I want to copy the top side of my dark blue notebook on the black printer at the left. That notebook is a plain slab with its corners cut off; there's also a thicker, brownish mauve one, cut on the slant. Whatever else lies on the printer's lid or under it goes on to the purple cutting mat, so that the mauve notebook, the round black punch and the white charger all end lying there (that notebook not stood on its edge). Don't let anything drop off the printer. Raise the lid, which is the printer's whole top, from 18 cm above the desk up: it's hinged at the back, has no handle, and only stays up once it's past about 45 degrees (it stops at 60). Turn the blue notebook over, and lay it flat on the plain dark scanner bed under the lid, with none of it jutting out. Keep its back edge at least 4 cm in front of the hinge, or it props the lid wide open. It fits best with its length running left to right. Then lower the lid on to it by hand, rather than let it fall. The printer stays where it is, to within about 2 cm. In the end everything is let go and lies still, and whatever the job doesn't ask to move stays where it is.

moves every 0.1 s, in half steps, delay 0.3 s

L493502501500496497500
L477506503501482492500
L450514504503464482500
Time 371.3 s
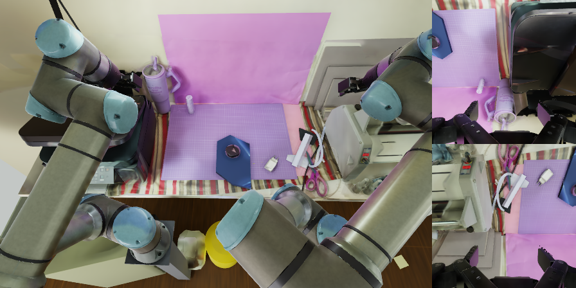C557 R609639387502588548400501503087 L427638393503588548400501504087

L423522506506446472500
L396528501510432464500
L376530492512420460500
L360532479516414456500
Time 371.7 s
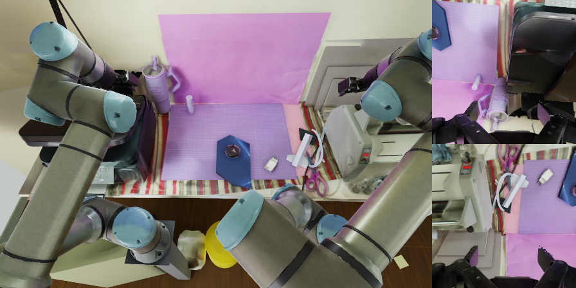C557 R609639387502588548400501503087 L419640394502586551402511486087

L350532464519408454500
L346532449524408453500
L349530434525410454500
L358528422527414457500
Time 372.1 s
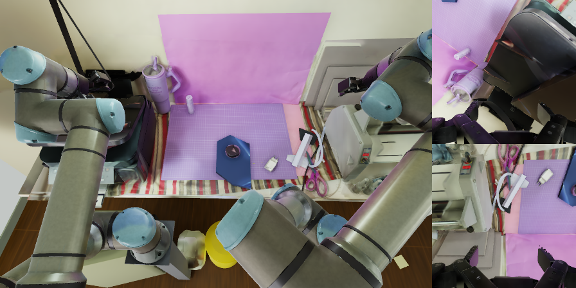C557 R609639387502588548400501503087 L394645390496581559429539441087

L374524414528420462500
L392520413528430467500
L415516419523444474500
L439512436518458481500
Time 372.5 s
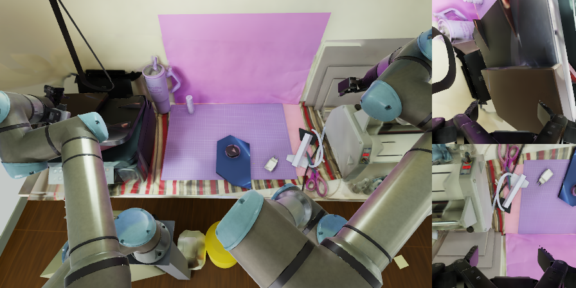C557 R609639387502588548400501503087 L368650377482573566483564425087

L465508459511474488500
L483504483506488495500
L496502495
hold
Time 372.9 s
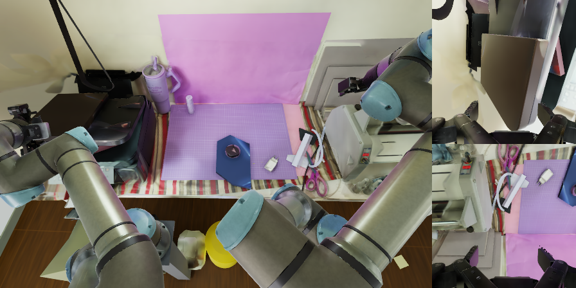C557 R609639387502588548400501503087 L355653364471568568514573433087

hold
hold
hold
R498502501
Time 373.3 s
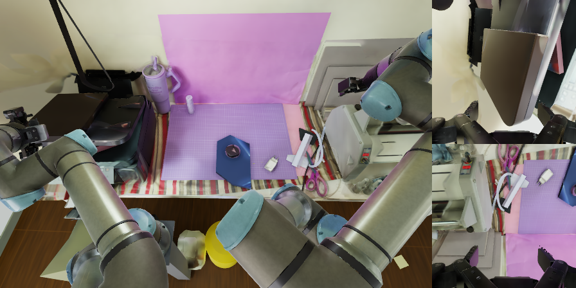C557 R609639387502588548400501503087 L355653364471567568515573434087

R495510509498502504500
R486522521496504508500
R477536532492506512500
R466550540488508514500
R456562548485508517500
R443574553484510518500
R430584556483512517500
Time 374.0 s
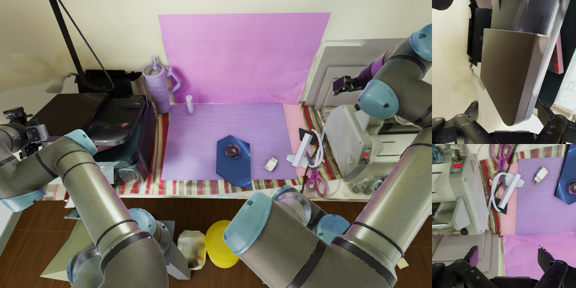C557 R605645392498590544400495506087 L355653364471567568515573434087

R414594556480514516500
R399602553478516515500
R385610546474516513500
R374618537475518510500
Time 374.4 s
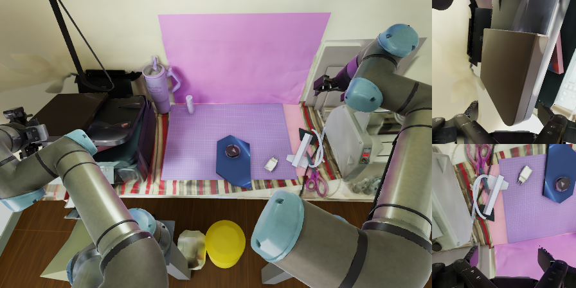C557 R592659402491593535402485514087 L355653364471567568515573434087

R366622525474516506500
R358626511476518502500
R357624497478516498500
R358624483479518496500
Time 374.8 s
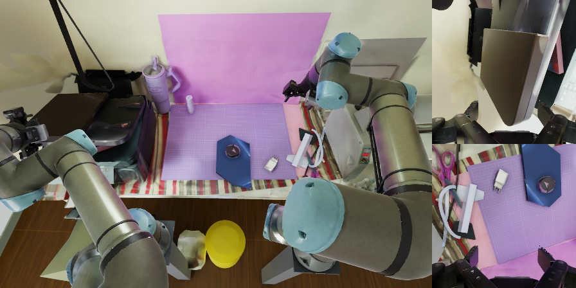C557 R570681409488597521406482528087 L355653364471567568515573434087

R365620472482516494500
R375614462484516493500
R385604456487512490500
R400592452490512490500
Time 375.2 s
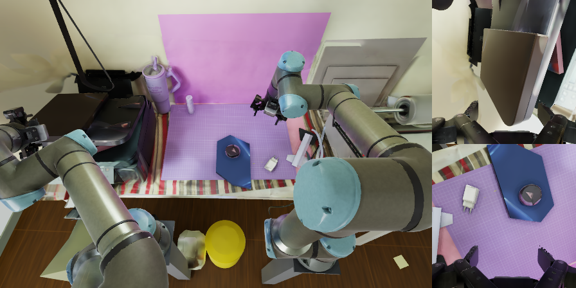C557 R541706407492599508409490541087 L355653364471567568515573434087

R416580452492510491500
R435566457494508492500
R452550466495506494500
R472530478
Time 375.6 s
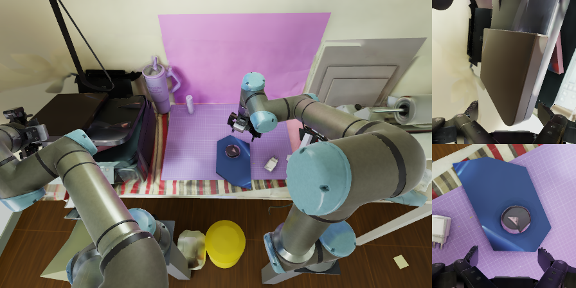C557 R523722398498600502412498548087 L355653364471567568515573434087

R488514492
R499504498
hold
hold
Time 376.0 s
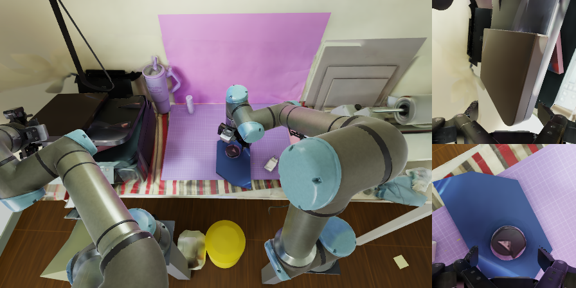C557 R518727394500600500413500550087 L355653364471567568515573434087

hold
L498510504
L495520507
L495528509
L495530509
R500510500 L496530508
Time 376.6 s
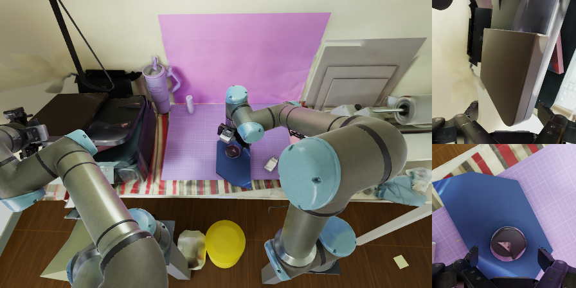C557 R518727394500600500413500550087 L355654364471567568515574434087

R500520500 L495530507
R499528498 L495528507
R499528498 L495528509
R499528498 L495530509
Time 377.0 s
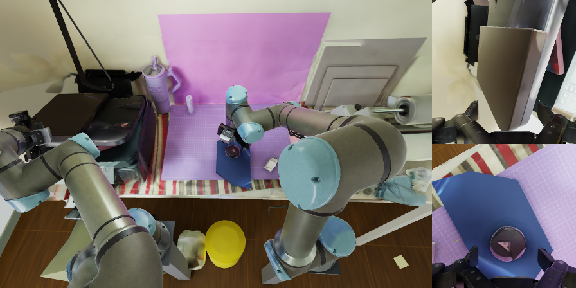C557 R518729395500600500413500550087 L354660365471567568515574434087

R499528498 L495530509
R499528498 L495530509
R500528500 L495528509
R500528500 L493526513
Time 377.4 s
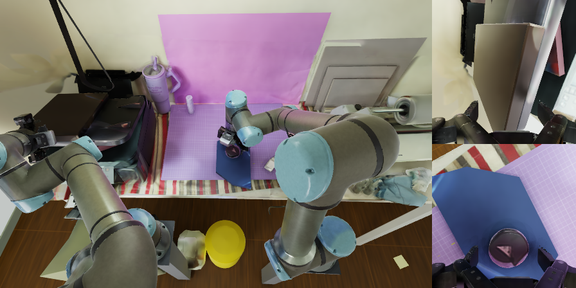C557 R518734395500600500413500550087 L353665367471567568515574434087

R500528500 L493526513
R499520498500500500488 L492524519
R499512498500500500488 L492522519
R499504498500500500489 L496514514
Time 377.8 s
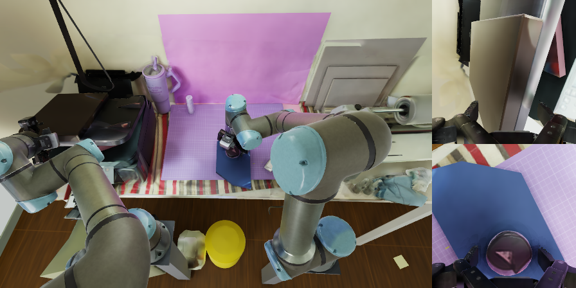C557 R518739395500600500413500550087 L351670369471567568515574434087

R502502499500500500460 L496512511
R502500499500500500460 L494512512
R500498500500500500460 L494514515
R500496500500500500460 L498502510
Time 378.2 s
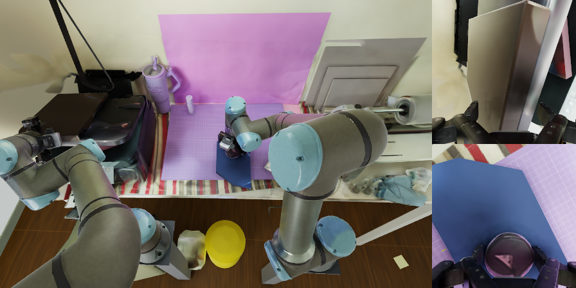C557 R518740395500600500413500550076 L351673372471567568515574434087

R500494500500500500460 L499490506
R500494500500500500460 L498486504
R498488501 L499486506
R500480503 L499486506498500501500
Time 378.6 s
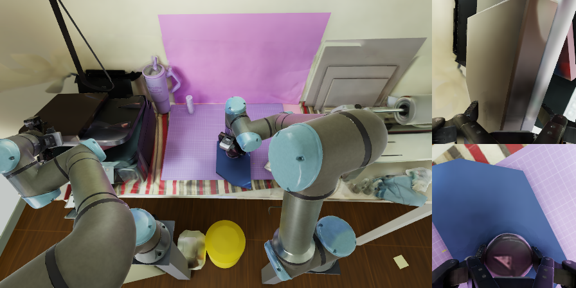C557 R518740394500600500413500550067 L350674373471567568515573434087

R500474503 L501482507496502501500
R500472500 L501482507
R498472501 L499480508496502501500
R498472501 L499480508
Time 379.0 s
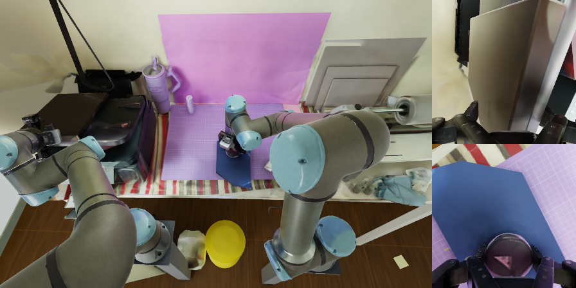C557 R518737394500600500413501550067 L350671374471568567515572432088

R500482503 L499484506
R500490500 L501490504
L500496503
L500496503
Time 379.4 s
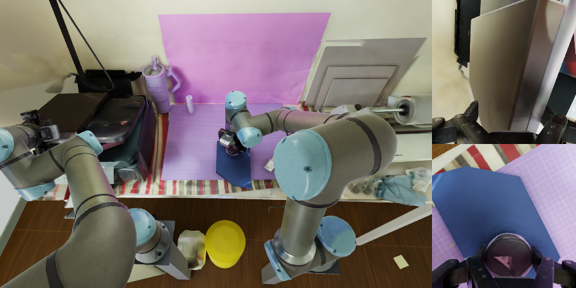C557 R518733394500600500413501550067 L350669375471570566514571431088

L500496503
L501496502
L501496502
L501496502
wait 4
R509502505 L500490503497500503500
R520502509 L498480507494500502500
R530502512 L500472510491500502500
R530502512 L499474508493500501500
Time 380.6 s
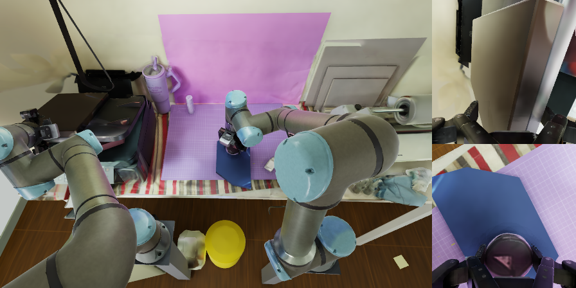C557 R519733395500600500413500550067 L350668376471570565514571431088

R530502512 L502474509494500502495
R527502512 L500476510494500502495
R529502510 L500476510494500502493
R529502510 L499478511493502501500
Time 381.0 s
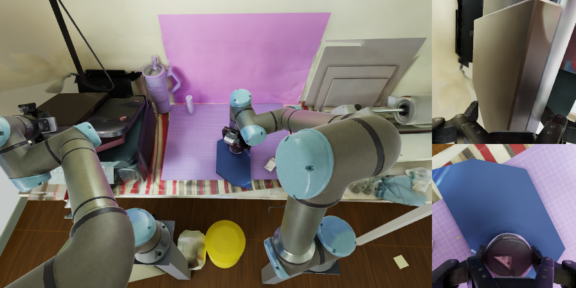C557 R524733397500600500413500550067 L350663378470573562513567427085

R530502512 L500478510493502501500
R528502513 L500476513493502501500
R528502513 L500478513493500501500
R530502512 L500478513493500501500
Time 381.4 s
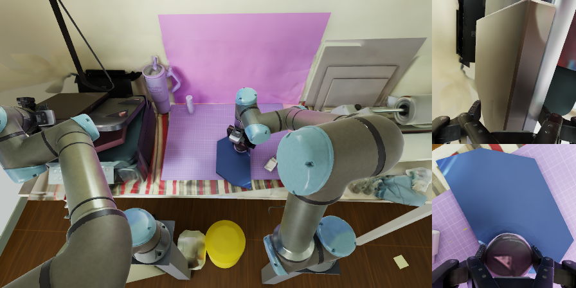C557 R528733399500600500413500550067 L350659379471575560512565425081

R529502510 L500478513494500502495
R529502510 L500478513494500502495
R530502512 L501478514493500501493
R530502512 L501480514491500502500
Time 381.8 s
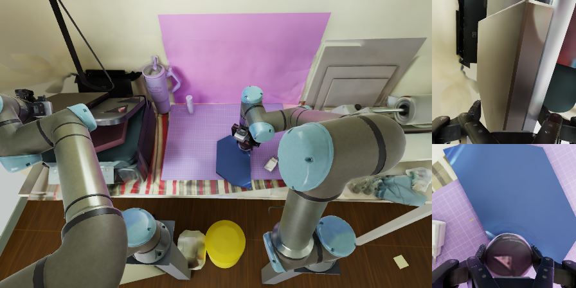C557 R534734401500600500413500550067 L350655382470577556512561422081

R530502512 L500480516493502501500
R529502510 L500482516493502501500
R530502512 L500482516493502501500
R530502512 L500480516493500501500
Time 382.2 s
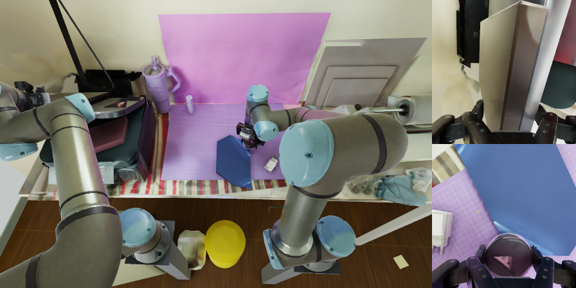C557 R539734403500600500413500550067 L350651384469579553511558419074

R530502512 L500480516493500501500
R529504510 L499480518493500501500
R529506510 L501482520494502502500
R529508510 L499482521494502502500
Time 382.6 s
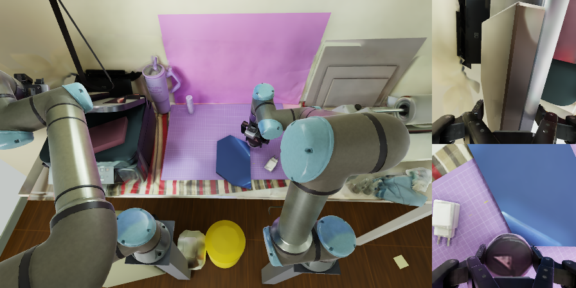C557 R544734405500600500413500550067 L350647387470581550510555417074

R529510510 L501484520493502501500
R526514510 L501484520491500502500
R526516510 L499484521493500501500
R526518510 L499484521493500501500
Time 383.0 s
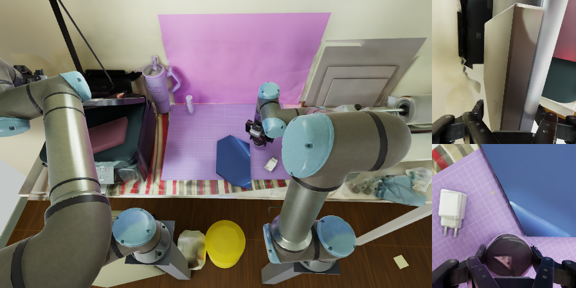C557 R549735407500600500413500550067 L350643391469583547509551415074

R526520507 L499484521493502501500
R525522508 L499484521493502501500
R523522507 L499484521493502501500
R525522508 L499486521493500501500
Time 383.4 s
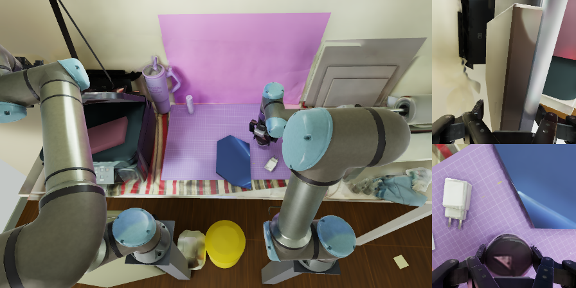C557 R554737409500600500413500550067 L350640395469585543508547412074

R518524506 L501488520493500501500
R511530504 L499490518494500502500
R503524500 L498492514
R503518497 L499496511496502501500
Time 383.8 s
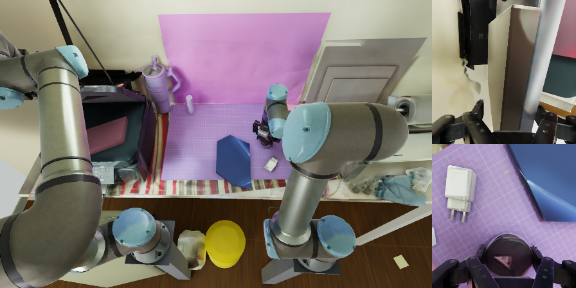C557 R558741410500600500413500550067 L350637399469587539508544410074

R502508499500500500514 L500500500
R502506499500500500509 L502504490
R502502499500500500521 L505498483
R502500499498500501516 L505492483
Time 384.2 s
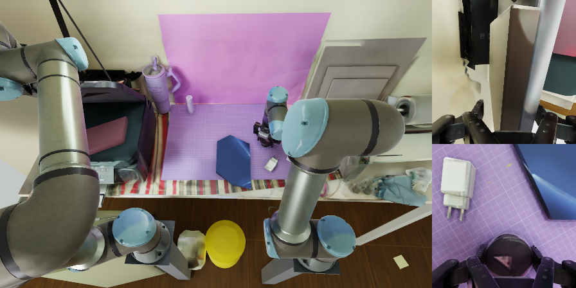C557 R558744410500600500413500550067 L350636401469587538506541409074

R502500499500500500510 L504488486
R500488500 L506482488
R500476503 L508478488
R498466501 L508472488
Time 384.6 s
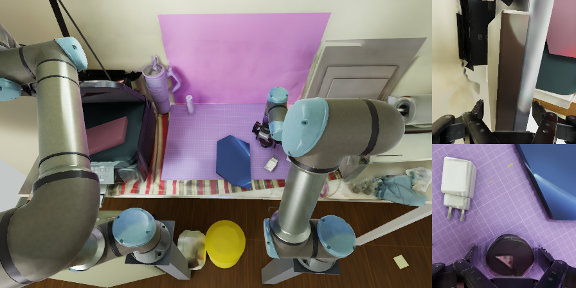C557 R558744410500600500413500550088 L351634399469587537506541409074

R498466501 L508472488
R494468502 L509474485
R490470503 L509476485
R490482503 L505486491
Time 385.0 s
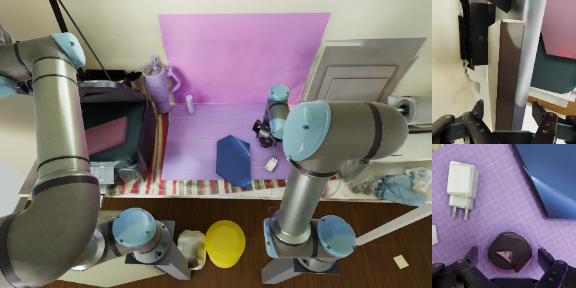C557 R558738410500600500413500550088 L353629396469587537506541409074

R496492501 L502494496
hold
hold
hold
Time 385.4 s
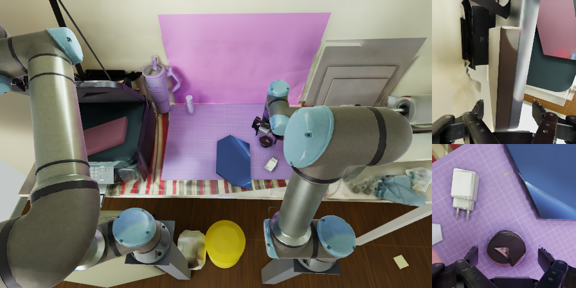C557 R557735410500600500413500550088 L354627395469587538506541409074

L492500452497500500500
L487502349492502499500
L492506263488506497500
L505508283488506497500
L509506390493504498500
L505502471
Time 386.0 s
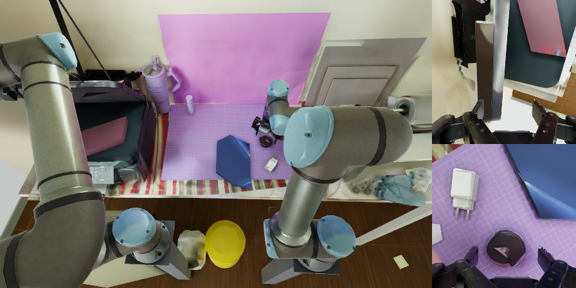C557 R557735410500600500413500550088 L352627372470589534505537407074

hold
hold
hold
L498534520496502495500
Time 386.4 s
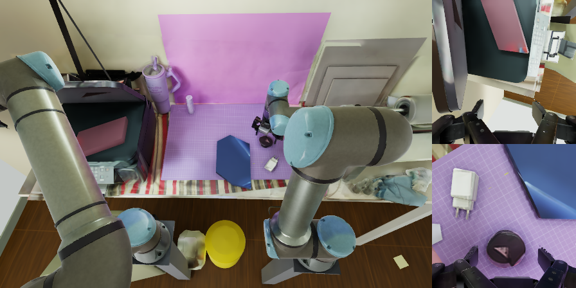C557 R557735410500600500413500550088 L354627358471590532504534406074

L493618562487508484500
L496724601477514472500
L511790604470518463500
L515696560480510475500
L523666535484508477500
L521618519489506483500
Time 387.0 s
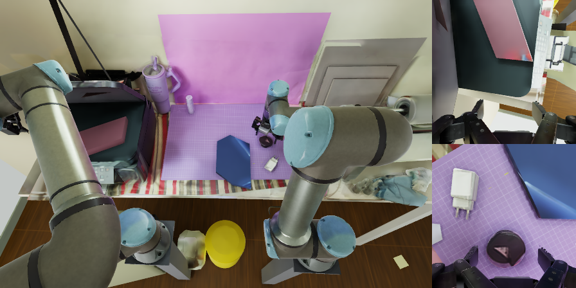C557 R557735410500600500413500550088 L354666374490597520501521402074

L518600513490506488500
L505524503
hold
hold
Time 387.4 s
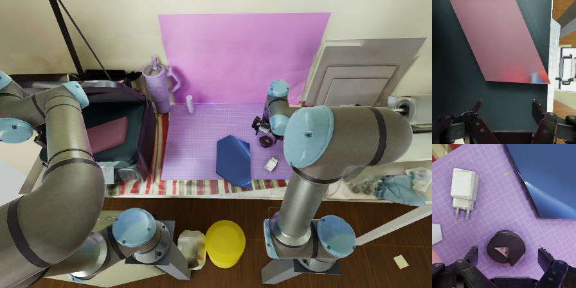C557 R557735410500600500413500550088 L357686378500599514499514401074

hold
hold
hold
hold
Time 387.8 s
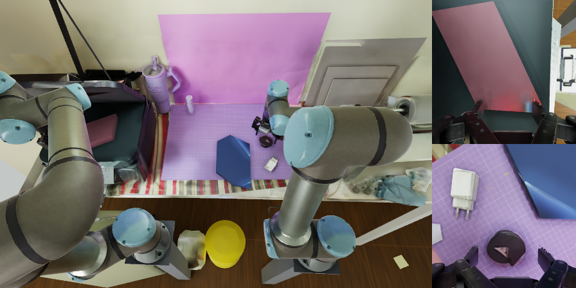C557 R557735410500600500413500550088 L357686377499599514499514401074

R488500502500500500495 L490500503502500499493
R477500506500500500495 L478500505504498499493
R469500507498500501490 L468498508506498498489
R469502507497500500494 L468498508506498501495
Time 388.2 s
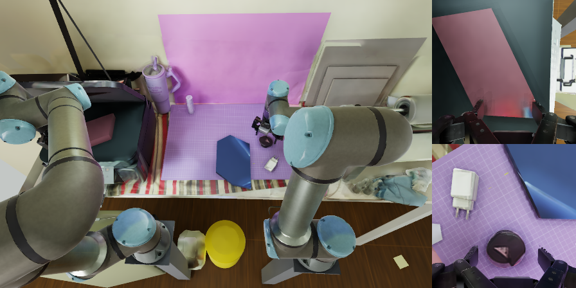C557 R557735410500600500413500550088 L357686378499599514499514401074

R469502507498500501489 L469498509504498499492
R469504507500500500494 L471498508506498501500
R471504505500500500490 L469500507504498499492
R469504507499500498495 L469504507506498501495
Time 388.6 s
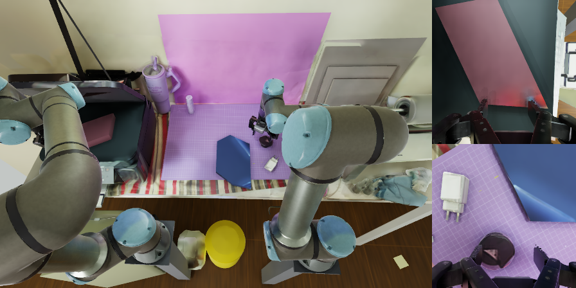C557 R551735412500600500413500550077 L351686379499598517501517402063

R471502508499500498490 L479516506504498499494
R471504505498502501494 L488524504
R471504505498502501487 L498532501
R469506507498500501492 L502532499
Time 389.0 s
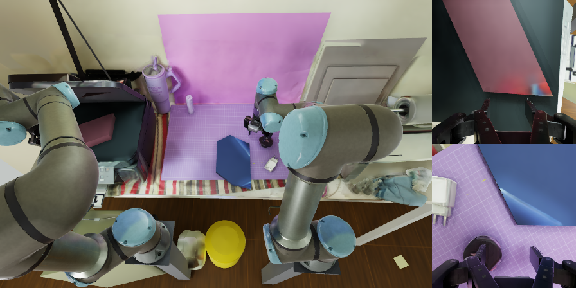C557 R545735413501600500413500550067 L346686381499598521502521402054

R469510507500500500492 L507532499
R471514505 L512530498
R474516506 L520518499
R475518507 L528508500
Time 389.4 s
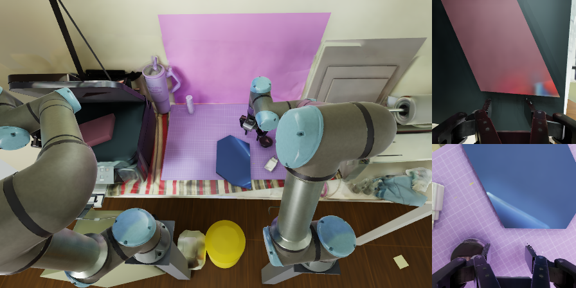C557 R539736415500600500413500550054 L346693381499598521502521402052

R477520506 L532500502
R475522504 L532500502
R480524498 L531500503
R485528494 L532500505
